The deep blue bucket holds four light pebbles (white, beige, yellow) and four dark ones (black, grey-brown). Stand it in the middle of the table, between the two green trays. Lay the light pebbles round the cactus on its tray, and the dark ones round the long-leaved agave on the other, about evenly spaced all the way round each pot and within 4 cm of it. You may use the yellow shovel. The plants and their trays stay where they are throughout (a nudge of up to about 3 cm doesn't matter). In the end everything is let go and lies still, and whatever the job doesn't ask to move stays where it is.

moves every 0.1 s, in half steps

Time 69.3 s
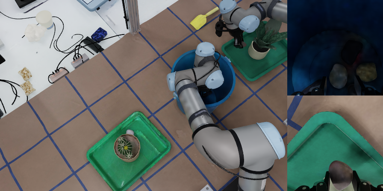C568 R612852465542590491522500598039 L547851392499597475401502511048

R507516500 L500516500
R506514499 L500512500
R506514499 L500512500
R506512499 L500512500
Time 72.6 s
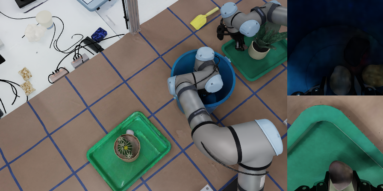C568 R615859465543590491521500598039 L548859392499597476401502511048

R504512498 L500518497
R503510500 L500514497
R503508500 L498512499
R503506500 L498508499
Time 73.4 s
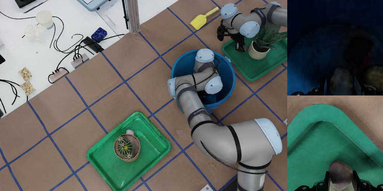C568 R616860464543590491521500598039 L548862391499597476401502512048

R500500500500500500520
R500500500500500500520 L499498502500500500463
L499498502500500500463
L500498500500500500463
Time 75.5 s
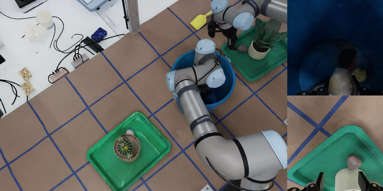C568 R599838456543590491515503599059 L545835388500597477401502512037

R406374432480456513500 L472344461509500502490
R416380435479450514500 L468346459510500500490
R424386438479448514500 L466346455510500500490
R433390440478446516500 L463350452510500500490
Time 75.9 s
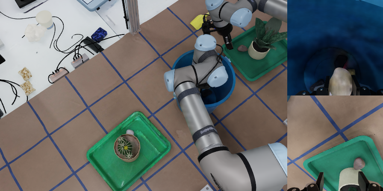C568 R588824448540591491495512599059 L541817383499598480401502512037

R439392442478446516500 L461352448510500500490
R443394442478444516500 L453358442510500500490
R443396442479444514500 L446364435510500500490
R444398441479444514500 L441376431510500500490
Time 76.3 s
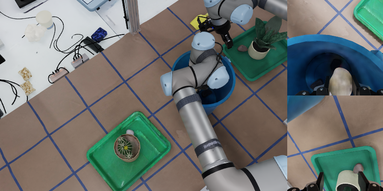C568 R582814443537593491474519595059 L537802377500599483401502512037

R446398439479444514500 L440390430510500500490
R450406440481446516500 L445408436507500500490
R452412441482446514500 L450422443
R460428450486454512500 L461442456
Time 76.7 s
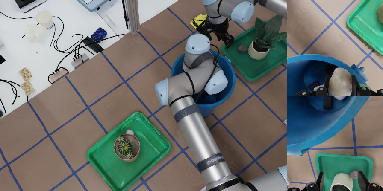C568 R575801435533594491450525583059 L529788368500599487401501512037

R467444458487462510500 L469456464
R477460470492474507500 L480470477
R486474482495484506500 L488482486
R491484488498492503500 L493488492
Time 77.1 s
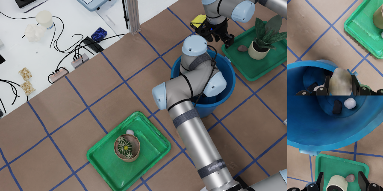C568 R572797431531595491440527575059 L526784365500599487401501512037

R495490494 L497494498
R496492495 L498496499
R498494496
R498494496
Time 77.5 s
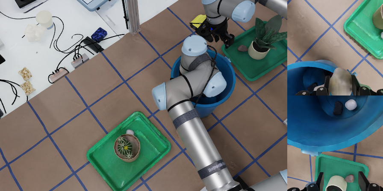C568 R572796431531595491438527574059 L526784365500599487401501512037

R498496499
hold
hold
hold
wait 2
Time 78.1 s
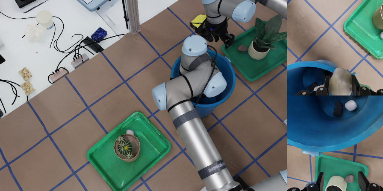C568 R572795431530595491438527574059 L526784365499599488401501512037

R495496494500498500478 L495506494
R490490487499496502478 L488514486
R483484480498492503478 L483520480502496501490
R479482474495486504490 L479528474502494501490
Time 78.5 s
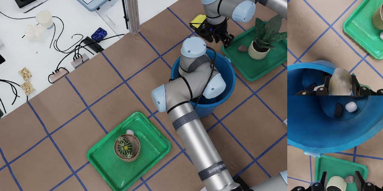C568 R571794430530595492437526573049 L525784364499599488401501512037

R476482472494476505489 L478530473502490501490
R473484470490470507500 L477530470502488501490
R471486468488460509500 L477532470500484503490
R472490467486454512500 L477532470502482504490
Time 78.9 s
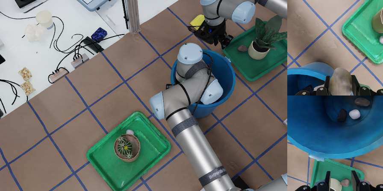C568 R568792426528596492428527564037 L522788361499599489400500507037

R472494467485448514500 L477532470501478506490
R471496466485444514500 L477532470502474507490
R471500466486442515500 L477534470502470507490
R471502466486442515500 L477534470502468507490
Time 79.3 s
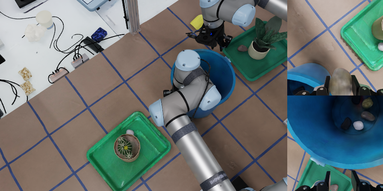C568 R565791422525596491416526547037 L519791358498599490400497498037

R471506466486442515500 L477534470502466507490
R472508467486442515500 L477534470502466507490
R472512467486442515500 L477534470504464508490
R472514467488442513500 L479534472504464508490
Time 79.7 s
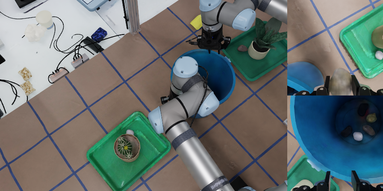C568 R561792418521598492405522521037 L516795354496599491402494482037

R473518470489442514500 L478536473504464508490
R473520470489442514500 L478536473505464506490
R474522471489442514500 L478536473505464506490
R474524471491442516500 L479536474505464506490
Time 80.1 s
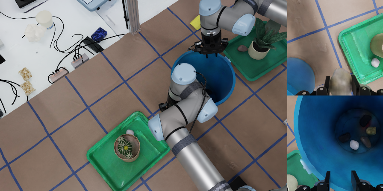C568 R557794414517598492401516496037 L513799351494599492406492468037

R476526472492440514500 L479538474505464506490
R475528474492440514500 L479538474505464506490
R476530475492440514500 L479538474505464506490
R476530475492440514500 L479538474505464506490
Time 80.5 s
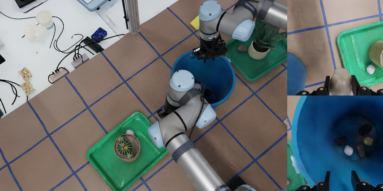C568 R555797411513599492405510471037 L511803348492599493412490454037

R478532476494442515500 L481538476505464506490
R480534477494442515500 L481540476505464506490
R478536479495446514500 L481540476505464506490
R480538480496450512500 L481540476505464506490
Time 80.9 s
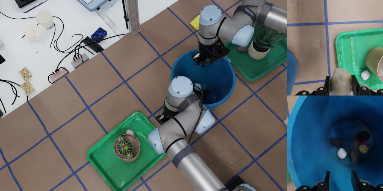C568 R552801409509599492414503449037 L508808345490599495420489441037

R480538483497460510500 L481540476505464506490
R480540483497468508500 L482540477508464506490
R482540484499478504500 L482540477508464506490
R484542485500486503500 L482540477508464506490
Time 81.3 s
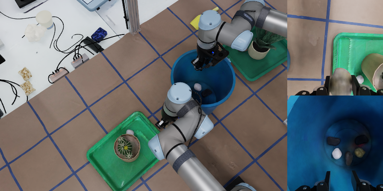C568 R550804407506599492421500438037 L506812343488599496429489430037

R484546485499492502500 L482540477508464506490
R484548488 L482540477506464505490
R486548489 L482540477506464505490
R486548489 L482540477506464505490
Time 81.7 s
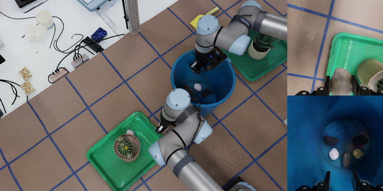C568 R548810405506600492424499436037 L503817340486599497442490419037

R487548490 L482540477506464505490
R487548490 L482540477508464506490
R488550493 L482540477509464504490
R488550493 L481542476509464504490
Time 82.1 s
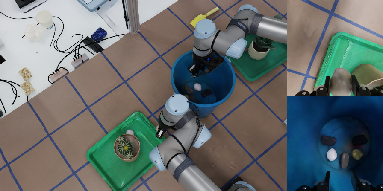C568 R546815404505600492424499435037 L501821338484599498455491411037

R488550493 L481542476509464504490
R488550493 L482542477509464504490
R489550494 L482540477509464504490
R488550496 L482540477509464504490
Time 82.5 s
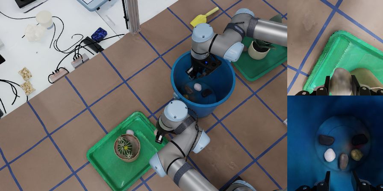C568 R545820404505600492424499435037 L499826335482598500469494405037

R488550496 L482540477508466503490
R488550496 L482542477508468503490
R488550496 L483542480508472503490
R490550497 L483544480506474502490
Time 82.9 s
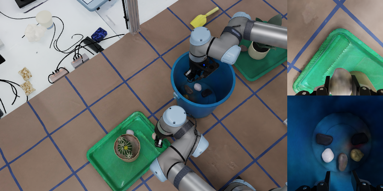C568 R543824403505600492424499435037 L497830333481598501481497402037

R490552497 L483542480506478502490
R490552497 L484542478504480501490
R490552497 L484542478504484501490
R491552496 L484544478503486500490
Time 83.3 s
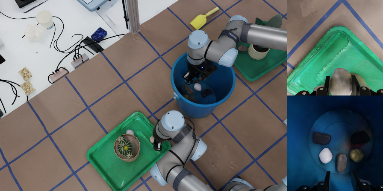C568 R542830403505600492424499435037 L494835330479598502491500400037

R491550496 L484544478503490500490
R492550497 L484544478501494498490
R492550497 L484544481
R491552498 L484544481
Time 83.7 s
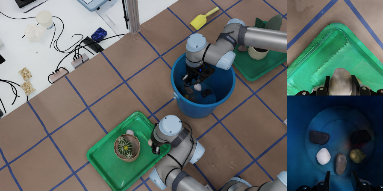C568 R541836403505600492424499435037 L492840328479598502494501400037

R491552498 L486544482
R494550498 L486544482
R496540499 L491536486
R497538498 L491534488
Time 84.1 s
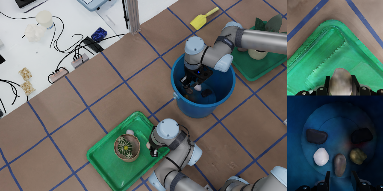C568 R540841403505600492424499435037 L490844326480598502494501400037

R497536498 L491532488
R497536498 L493530490
R498534499 L493530490
R498534499 L494528491
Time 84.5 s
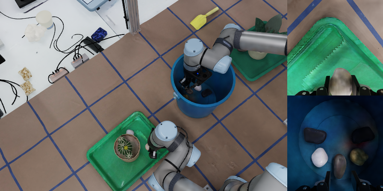C568 R539844403505600492424499435037 L488848325480598502494501400037

R498532499 L494528491
R500530497 L496526492
R500524497 L498520493
R501522498 L498518496
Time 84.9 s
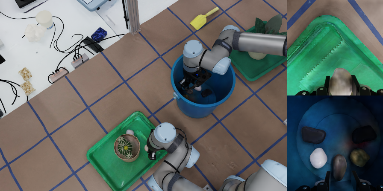C568 R539847403505600492424499435037 L488850324480598502494501400037

R501520498 L498518496
R501520498 L498518496
R501520498 L498518496
R501520498 L500518497
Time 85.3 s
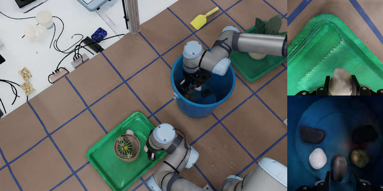C568 R539848403505600492424499435037 L487852324480598502494501400037

R501520498 L501516496
R501518498 L501514496
R501516498 L502512497
R501514498 L501512498
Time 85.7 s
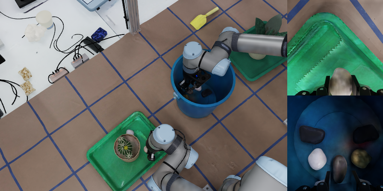C568 R539850403505600492424499435037 L487853324480598502494501400037

R501514498 L501512498
R501514498 L501512498
R501512498 L501512498
R501510498 L501512498
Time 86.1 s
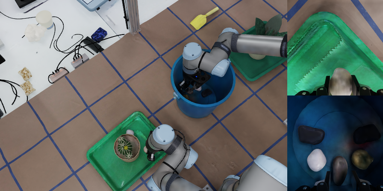C568 R539851403506599491424499435037 L486854324480598502494501400037

R501508498 L501512498
R501506498 L501512498
R500506500 L502512497
R500506500 L502512497
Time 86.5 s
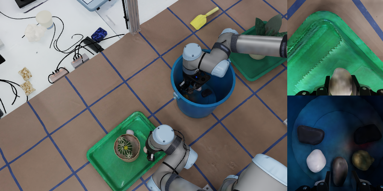C568 R539852403506599491424499435037 L486855324480598502494501400037

R500506500 L502512497
R500506500 L501510498
L501508498
L501506498
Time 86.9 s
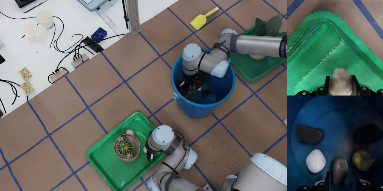C568 R539853403506599491424499435037 L486856323480598502494501400037

L503504500
L504504498
L504504498
L504502498
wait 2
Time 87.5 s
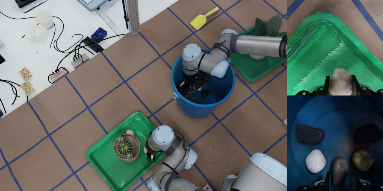C568 R539853403506599491424499435037 L486857323480598502494500400037

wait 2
R500504500 L497502500500498503490
R500508500501500498500 L496506499
R500514500 L494510498
R502520501 L495516496
R502522501 L497518498
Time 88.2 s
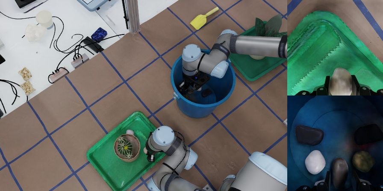C568 R539855403506599491424499435037 L486858323479598502495501400037

R502524501 L497520498
R500524503 L496518499
R499522502 L496518499
R499520502 L496516499
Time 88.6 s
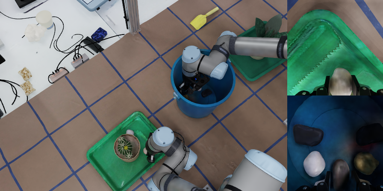C568 R539857403506599492424499435037 L486860323479598502495501400037

R499518502 L496514499
R499514502 L497512500
R500512503 L497510500
R502508501 L498506499
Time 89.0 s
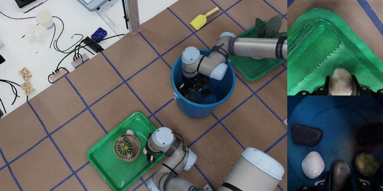C568 R539859403506599492424499435037 L486861323479598502495501400037

R502506501 L498504499
R500504503503498500463 L498502499499500502521
R499502502503498500463 L498502499499500502521
R499502502503498500463 L498500499499500502521
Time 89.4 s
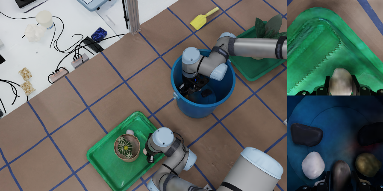C568 R539860403507599492424500435034 L485861323479598501495500400040

L500500500500500500521
R499500502500500500471 L500500500500500500516
R500500500500500500471
R500500500500500500471
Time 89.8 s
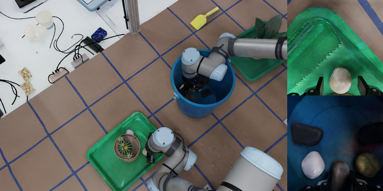C568 R539860403507600493424500435030 L485862323478598501495500400058

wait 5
R502490501 L503492502
R502478501 L503482502
R506454499 L510462507
R510430500 L514444515
R516398499 L521420528
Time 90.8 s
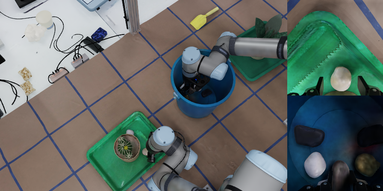C568 R540857402507599493424501435030 L486859323479598501495500400058

R526374499 L528402539
R535354496 L536384552
R545342494 L540372563
R555334494 L545364571498500499500
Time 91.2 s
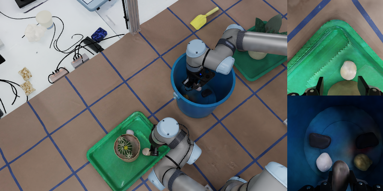C568 R544840402507599493424501435030 L491846329479598501495500400058

R562332491502500504490 L548360576
R549370494 L537392560
R554370495 L539390562498502499500
R559370494 L539388564497502498500
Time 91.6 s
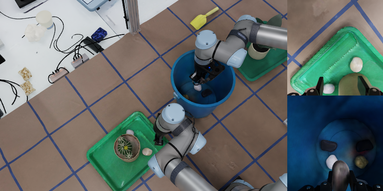C568 R550823401506600493424500435030 L496831337480598500495499400058

R569360494503502502490 L543378570496504495500
R578348496 L547368575495504494500
R589346501 L550362577495504494500
R597348507503500502490 L551360578495504494500
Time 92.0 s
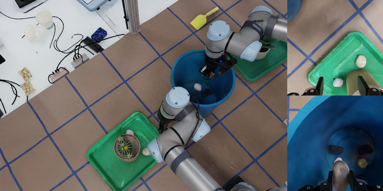C568 R559807400506600494424500435030 L501816346483598499493498400058

R604360515 L553368577493504492500
R609372521505500504490 L554374575493504492500
R602390524 L551392568495504494500
R594406525 L548408563496504492500
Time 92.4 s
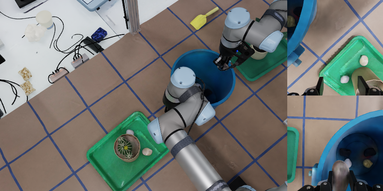C568 R571791403504600495424500435030 L507801355486599496491495400058

R577430520 L540432550496504495500
R560446517 L532450541496504495500
R542464511 L521468528
R525478506 L514480518
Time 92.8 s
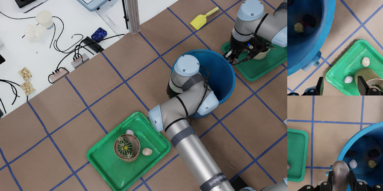C568 R578784405504600496424500435030 L511795360488599495490494401058

R515486504 L507488510
R509492502 L504494505
R504494501 L502496504
R504496501
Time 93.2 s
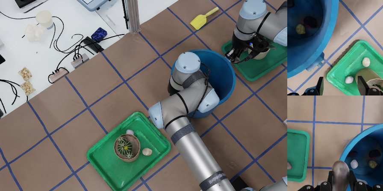C568 R580783405504600496424500435030 L512794361488599495489493401058

R503496500
hold
hold
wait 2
L500502497
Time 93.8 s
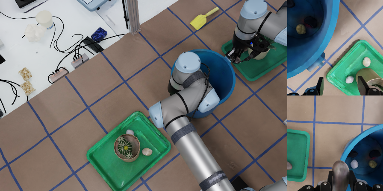C568 R580783405504600496424500435030 L512794361488599495489494401058

hold
hold
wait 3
R506508505 L507498508500500500493
R516514509 L514496515500500500493
